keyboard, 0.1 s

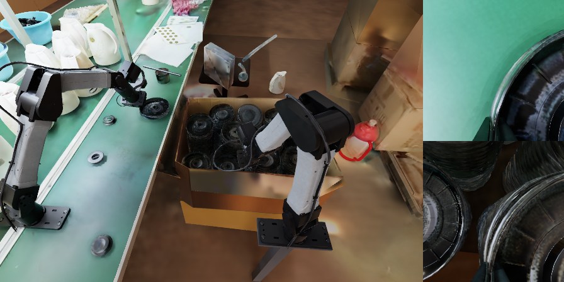R 154 727 522, 5 89 45, 99 -11 9, 4. L -328 651 784, 9 88 46, 98 -1 -18, 4. Camera 672, 0 76 65, 100 0 0

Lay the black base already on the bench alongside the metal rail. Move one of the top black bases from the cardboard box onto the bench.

R> r25 s1 x4 L> a1 r20 s2 k1 x4
